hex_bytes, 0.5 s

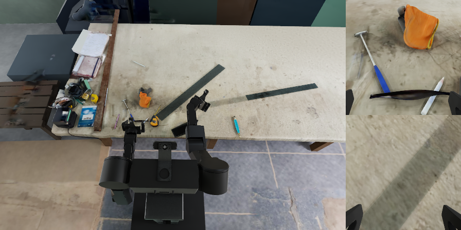R 223 1228 800, 40 79 47, 78 -2 -63, 82. L -255 1198 636, 2 37 93, 100 1 -2, 99. Camera 1278, 0 87 50, 100 0 0

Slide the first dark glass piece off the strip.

7F378792474D7518802E3800800800800800800027
